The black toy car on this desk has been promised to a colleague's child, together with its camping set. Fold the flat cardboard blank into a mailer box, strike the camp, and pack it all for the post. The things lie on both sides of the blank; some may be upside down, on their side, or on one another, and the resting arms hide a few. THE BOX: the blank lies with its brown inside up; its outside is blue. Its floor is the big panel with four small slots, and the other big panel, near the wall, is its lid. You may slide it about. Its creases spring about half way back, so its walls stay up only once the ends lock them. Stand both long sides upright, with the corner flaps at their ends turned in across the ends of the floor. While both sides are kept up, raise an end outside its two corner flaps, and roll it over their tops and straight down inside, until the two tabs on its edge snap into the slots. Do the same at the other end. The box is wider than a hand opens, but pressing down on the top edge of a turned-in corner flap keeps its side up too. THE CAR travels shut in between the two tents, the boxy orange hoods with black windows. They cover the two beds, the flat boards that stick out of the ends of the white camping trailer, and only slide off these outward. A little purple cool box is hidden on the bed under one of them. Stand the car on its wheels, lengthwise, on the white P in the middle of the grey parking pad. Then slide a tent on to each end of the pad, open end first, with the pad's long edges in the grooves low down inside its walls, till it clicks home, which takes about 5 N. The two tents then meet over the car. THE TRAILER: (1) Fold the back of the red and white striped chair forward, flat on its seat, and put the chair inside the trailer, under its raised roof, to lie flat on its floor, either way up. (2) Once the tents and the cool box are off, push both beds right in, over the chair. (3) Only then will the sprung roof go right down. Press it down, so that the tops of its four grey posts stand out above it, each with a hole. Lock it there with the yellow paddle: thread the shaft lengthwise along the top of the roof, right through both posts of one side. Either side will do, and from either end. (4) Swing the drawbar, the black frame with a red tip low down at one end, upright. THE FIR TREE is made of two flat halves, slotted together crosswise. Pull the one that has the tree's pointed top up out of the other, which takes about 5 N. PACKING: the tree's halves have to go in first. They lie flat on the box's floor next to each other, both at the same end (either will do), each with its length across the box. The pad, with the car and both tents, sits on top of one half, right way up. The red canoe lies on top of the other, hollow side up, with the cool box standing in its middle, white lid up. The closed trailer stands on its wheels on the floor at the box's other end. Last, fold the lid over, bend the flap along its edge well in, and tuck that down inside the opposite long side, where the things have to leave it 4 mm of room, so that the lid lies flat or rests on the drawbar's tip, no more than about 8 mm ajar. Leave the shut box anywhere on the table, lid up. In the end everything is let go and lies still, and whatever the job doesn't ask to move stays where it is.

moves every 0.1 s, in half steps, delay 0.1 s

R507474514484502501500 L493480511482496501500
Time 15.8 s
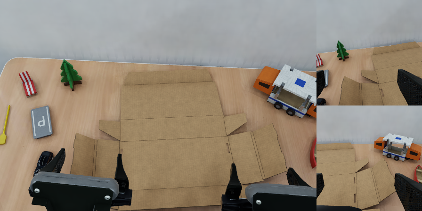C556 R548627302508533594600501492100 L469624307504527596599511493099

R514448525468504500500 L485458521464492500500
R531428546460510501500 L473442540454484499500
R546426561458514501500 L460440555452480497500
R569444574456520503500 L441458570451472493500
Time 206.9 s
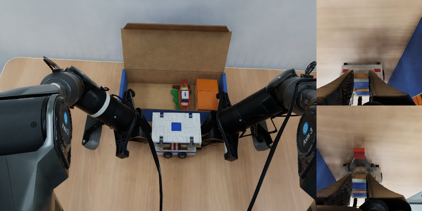C556 R525652331442581500500500400021 L495652332561579499503499600022

R476508502 L520506497
R478508501 L516506497
R484508501 L512506497
R488508501 L506506498
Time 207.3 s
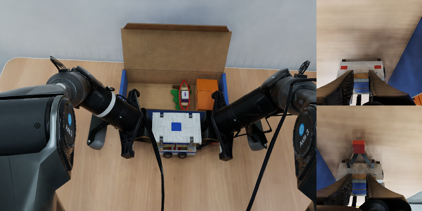C556 R522652331442581500500500400021 L497652332561579499503499600022

R492508501 L504506498
R492508501 L504506496
R492508501 L504506496
R492508501 L504506498
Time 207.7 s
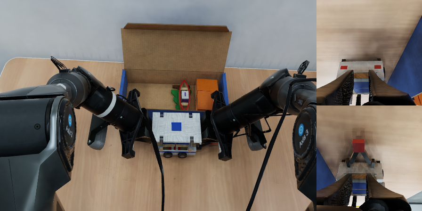C556 R522652331442581500500500400021 L497652332560580500502498600022

R492508501 L504506498
R492508499 L504506498
R492508499 L506506496
R492506499 L506506496
R512494497 L474490496502502502500
R534480498 L441474494504504504500
R538456499506502498500 L393474495527516514500
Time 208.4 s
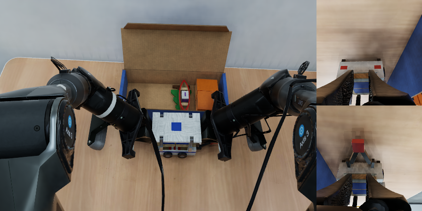C556 R522652331442581501498500400021 L497652332560580500502498600022

R538432497514500495500 L356476498550530523500
R524420498524498494500 L333484497565544536500
R514420497526496494500 L323492492567552546500
R504438496526488494500 L319494492564560556509
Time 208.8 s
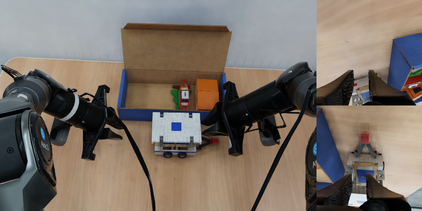C556 R527642332444582510496510401021 L474649332551585514517474595022

R499454492524482494500 L317494492558564562509
R497468490526472492500 L317492490549570569500
R493474490529464490500 L315488492543574573500
R491476491535452490491 L313484497533578576500
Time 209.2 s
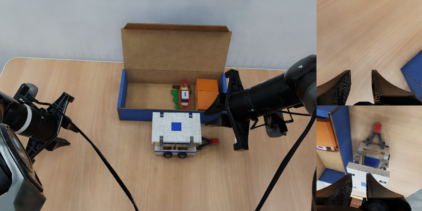C556 R527634333445582518505525403021 L446649331532591528556458571030

R489478493539444487491 L309482497527582578500
R487480493545434485500 L311486495515586579500
R483480493549428485500 L313490493508590582500
R482482495555416482500 L371492493502562556500
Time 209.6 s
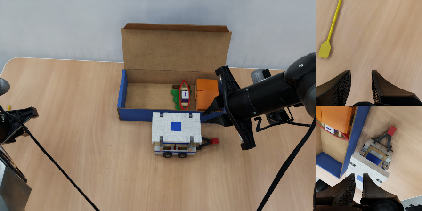C556 R526631332445581520534543417012 L417647331508594534593481531030

R480484497561408482500 L429494493500534532500
R476484500567398479500 L472496496499512512500
R474488498573390477500 L484496497498504506500
R474490498577384479500 L486496497
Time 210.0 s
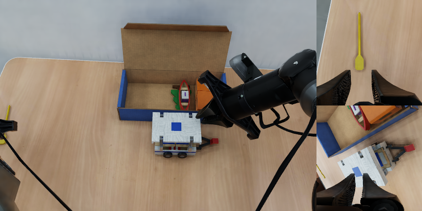C556 R522630332444581519571559462012 L406647330499594534599497511030

R474494498579380481500 L486494497
R476496498573386483500 L488496497
R476498498567394485500 L492498497
R478500497559406490487 L496500498
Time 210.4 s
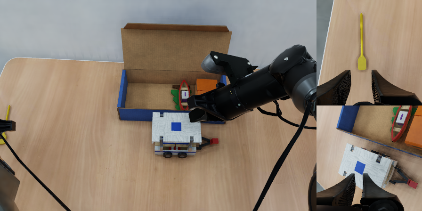C556 R518629331442580516580553528012 L405647330498594534599498510030

R480502497553416490487
R484502497544428493500
R486504499536438494500
R490506499526452496500
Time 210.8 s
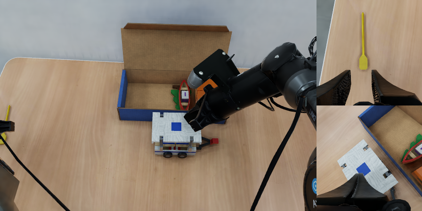C556 R515630331440579512557532575000 L405647330498594534599499510030

R492508499520462497500
R496522498506474500500
R498534498496482500500
R500526498494488500500
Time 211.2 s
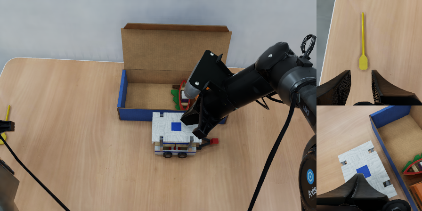C556 R513633331439579507539522589000 L405647330498594534599499510030

R500512498496492500500
R500502500500494500500
hold
hold
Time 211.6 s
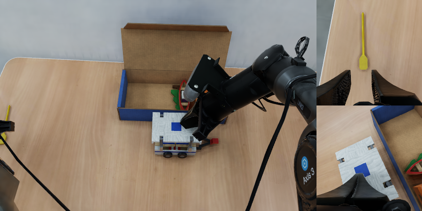C556 R513635331439579504538525589000 L405647330498594534599499510030

hold
hold
hold
hold
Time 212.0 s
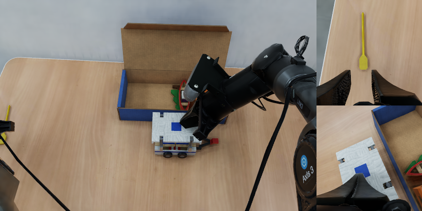C556 R513635331439579503536524590000 L405647330498594534599499510030

hold
hold
R500516498 L501524508
R500530498500496500500 L501548516
R500528498 L501544512
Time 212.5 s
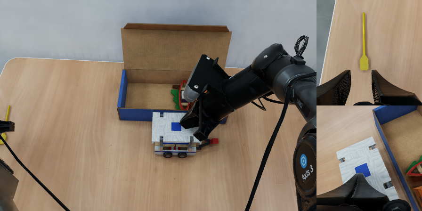C556 R513636331439579502534524591000 L404648330497594534599499511030

R500534500 L509546513
R500536504 L511544513
R498530504 L511536511
R500534504 L513528507
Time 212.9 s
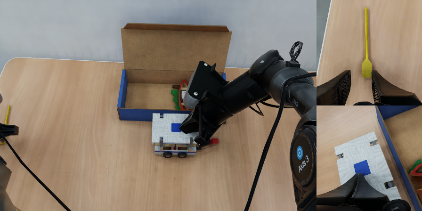C556 R513640330439579500532524592000 L403655332496594534599500511030

R500536504 L513520507
R500534504500506500500 L512518505
R500532504500506500500 L512516505
R500530502500506500500 L512514503
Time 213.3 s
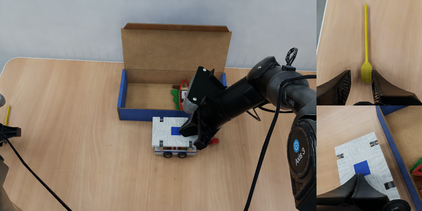C556 R513644330439579500531524592000 L402658333496594534599500511030

R500530502 L514512503
R500524502 L514510503
R500524502 L514508503
R500526502 L514508501
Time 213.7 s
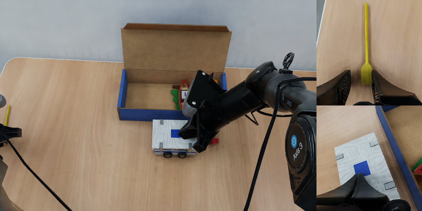C556 R513647330439579501531524592000 L402659333496594534599500511030

R500524502 L514506501
R500518502 L514506501
R502514502 L512504501
R502512502498506498500 L508502501500500498470
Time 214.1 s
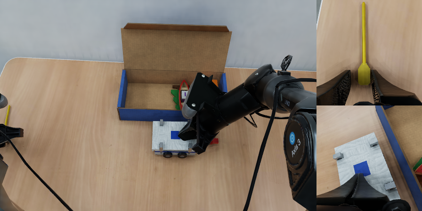C556 R513649330438579500531524592000 L403660334497594534599500511030

R502512502 L506502500500500500470
R500512502498506500500 L504502498500500500485
R502510502 L504504498500500500487
R502506502 L504502498498500498487
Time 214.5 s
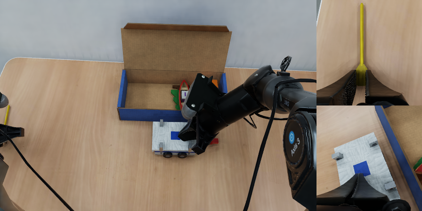C556 R513649330438579501532524591000 L404660334497594534599500511015

L504502498498500498487
L504502498
L504502498
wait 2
L532480496494522502490
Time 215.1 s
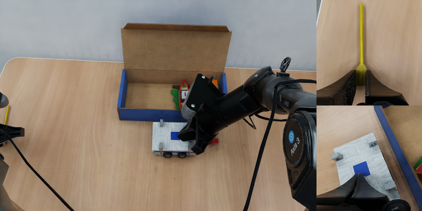C556 R513650330438579501533525591000 L404660334496594535599500511015

L564458492488544505490
L605456485484574505490
L623462484485592509490
L633470485488602507490
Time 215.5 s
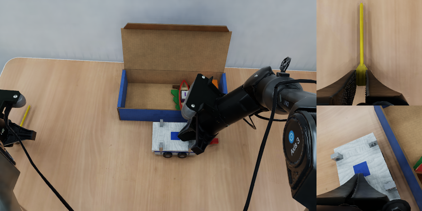C556 R513650330438579501533525591000 L413657333503596529600500492015

L637476483492606505490
L635476485496606502490
L635476485500608498490
L635474485504606494490
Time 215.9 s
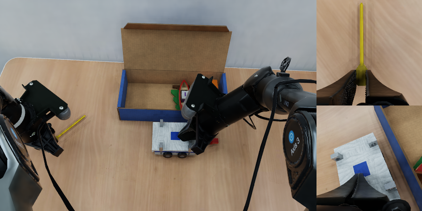C556 R513650330438579501533525591000 L440653329518597515573497431015

L637474485507606491490
L639474487511604485490
L641474486513604481490
L594478494511568485490
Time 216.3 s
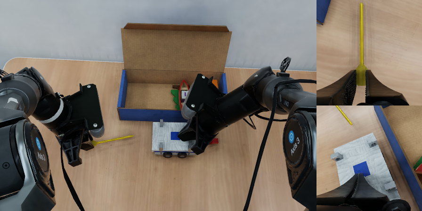C556 R513650330438579501533525591000 L460651326527596503526495404015

L546482499509534491490
L513486507508508495490
L509486507506502496490
L509486507506500496490
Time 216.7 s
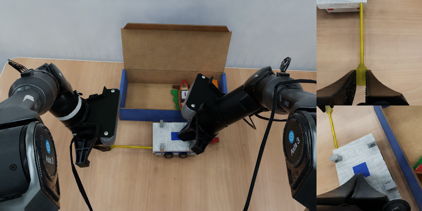C556 R513650330438579501533525591000 L471650325532595496497497400015

L509486507506500496490
L508488505
L506492506
L498498502
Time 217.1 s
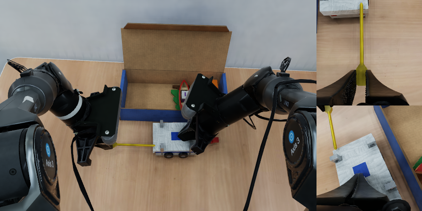C556 R513650330438579501533525591000 L472649325534594498496499400015

L494500502
L494500502
L494500502
L494500502
L494500502
L496500502
L496500500
L496500502
hold
L500502498500498502490
L502506494500494502490
L503508492500492502490
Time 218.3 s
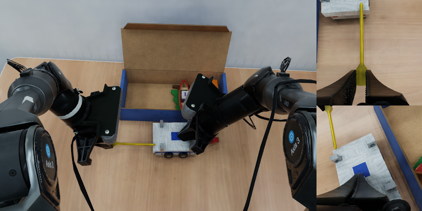C556 R513650330438579501533525591000 L472648326534594499496500400015

L505510486500490502490
L513510487498494500490
L520506493
L524506494
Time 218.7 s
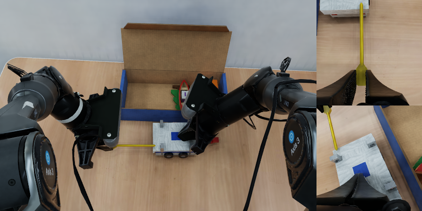C556 R513650330438579501533525591000 L472649325533594501500501400015

L524504496
L524504496
L524504496
L524506496
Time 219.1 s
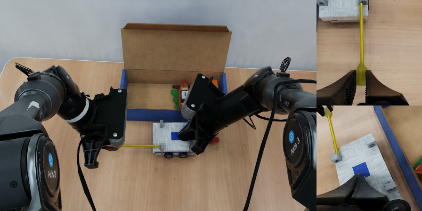C556 R513650330438579501533525591000 L475649324532595500499500400015

L526504496
L526504498
L526504498
L526504498
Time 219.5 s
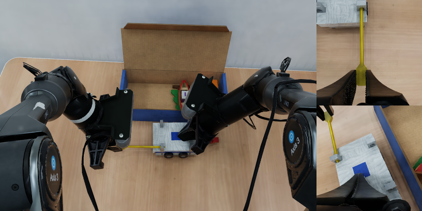C556 R513650330438579501533525591000 L478649324532595499498500400015

L526504498
L526504498
L526504498
L526504500
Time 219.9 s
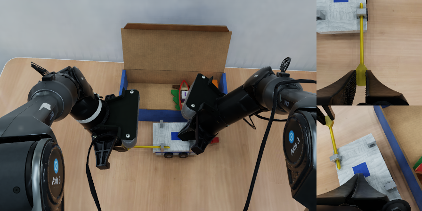C556 R513650330438579501533525591000 L481649324532595499498500400015

L526504500
L526502500500494496490
L526504498500494496490
L526504498500494498490
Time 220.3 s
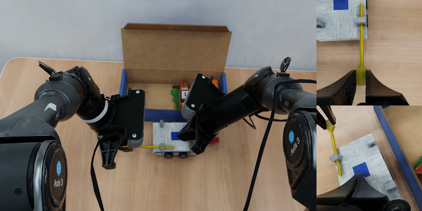C556 R513650330438579501533525591000 L484649324532595499498500400015

L526502500
L526502500
L524502500
L524502500
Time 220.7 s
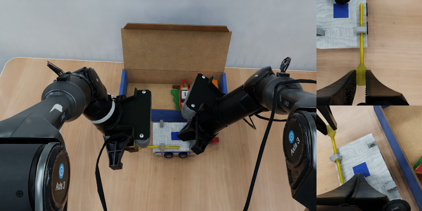C556 R513650331438579501533525591000 L487649324532595499499500400015

L524502500
L524502500
L526504500
L526504500
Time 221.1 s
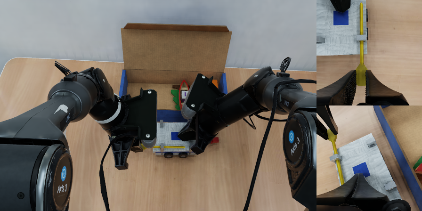C556 R513650331438579501533525591000 L489649324532595499499500400015

L526504500
L524504500
L526504500
L526504500
